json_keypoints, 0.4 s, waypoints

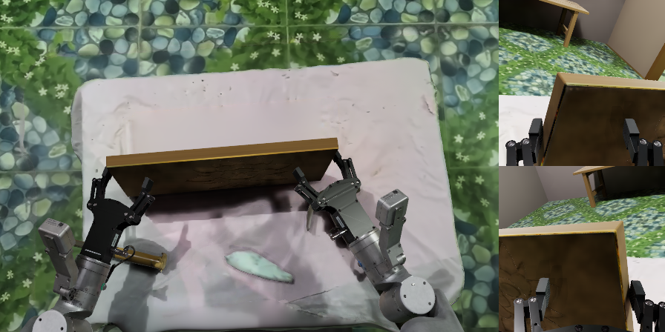R 423 -141 122, 87 50 -2, 47 -83 -30, 69. L 399 174 135, 94 -34 -1, -32 -90 31, 69. Camera 164 -23 1180, 24 0 -97, -1 -100 0
{"right": {"points": [318.7, -201.4, 123.8, 401.5, -104.3, 134.7, 443.8, -178.5, 108.3]}, "left": {"points": [286.6, 215.0, 137.3, 384.9, 133.9, 149.2, 413.7, 214.0, 121.8]}}

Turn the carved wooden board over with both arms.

{"right": {"points": [310.4, -200.0, 121.8, 390.4, -100.5, 132.1, 434.8, -173.7, 106.4]}, "left": {"points": [277.0, 213.6, 136.0, 372.7, 128.9, 145.4, 403.9, 208.5, 119.3]}}
